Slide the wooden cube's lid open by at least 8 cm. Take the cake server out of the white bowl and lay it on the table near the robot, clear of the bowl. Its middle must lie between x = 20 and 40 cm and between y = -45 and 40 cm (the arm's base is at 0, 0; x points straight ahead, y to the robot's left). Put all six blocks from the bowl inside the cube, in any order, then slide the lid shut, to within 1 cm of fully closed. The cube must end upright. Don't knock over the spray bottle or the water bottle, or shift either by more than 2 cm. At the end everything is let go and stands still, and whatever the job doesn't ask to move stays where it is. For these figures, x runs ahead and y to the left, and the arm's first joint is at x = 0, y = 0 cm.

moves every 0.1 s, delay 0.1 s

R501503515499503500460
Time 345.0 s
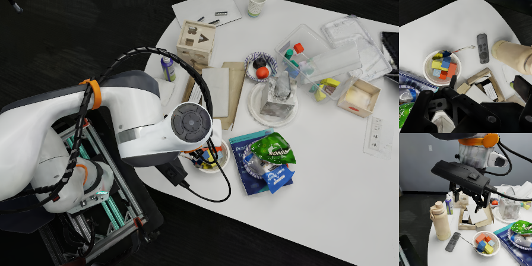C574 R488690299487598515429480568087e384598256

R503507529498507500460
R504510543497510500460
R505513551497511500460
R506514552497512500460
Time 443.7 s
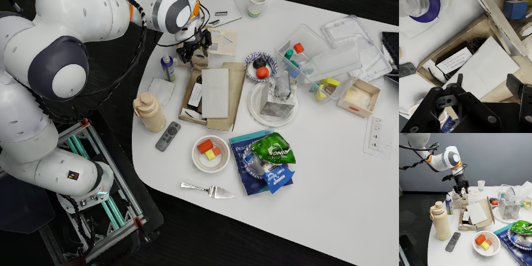C574 R504728386518596479578499563070e424609318

R505495462506500505500
R506496457507501505500
R505496466506501504500
R505496465507501505500
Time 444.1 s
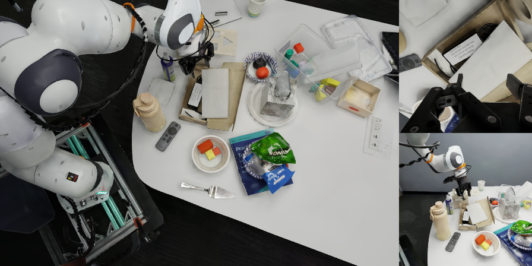C574 R505728374515597482579499562070e424604310

R505495464507501505500
R507495459508501505500
R507495468507501504500
R507495466507502504500
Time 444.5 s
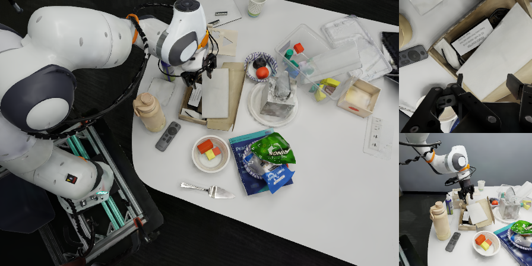C574 R507728362511598486579499561070e424601303

R507495464507502505500
R508495460508502505500
R508495468507501504500
R509495466507502504500
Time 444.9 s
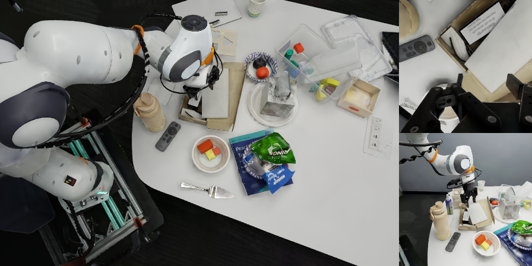C574 R508728351507599490580500560070e423599297

R509495465507502504500
R510496460507502504500
R510495469507502503500
R511496467506502503500
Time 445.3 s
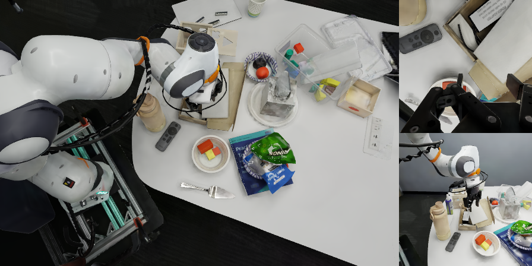C574 R509728339504600493581501558070e423597291

R511498465506502502500
R512499460506502502500
R511499469506502502500
R512500467505502501500
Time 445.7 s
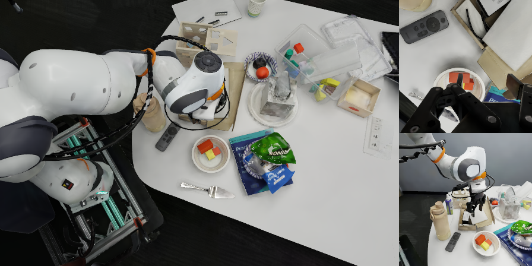C574 R511729328501600495582502557070e422597287

R513501465505502501500
R514503460505502501500
R513502468504502500500
R514503467504502500500
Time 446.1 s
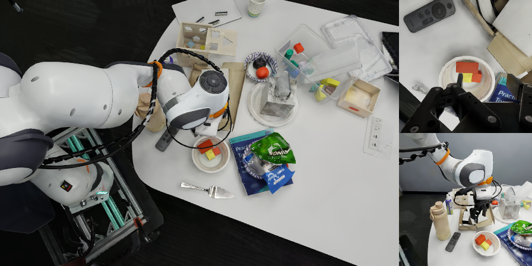C574 R512731317499600497583502556070e423596284

R514503469504502499500
R514503469503502499500
R514503471503502499500
R514501477503502499500
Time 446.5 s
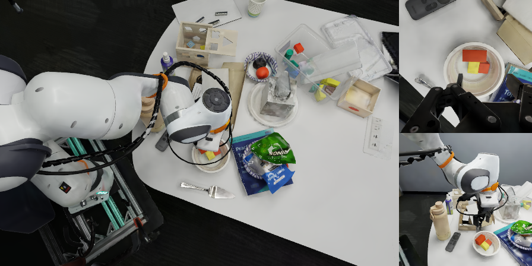C574 R513733308499600498584502555070e423596282

R514501481503502499500
R514500484502502499500
R514500485
R514500486
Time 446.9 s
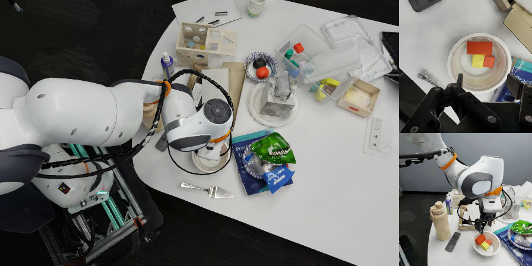C574 R513734303499600498584502554070e423596281

R515501486
R515501486
R515501486
R515501488
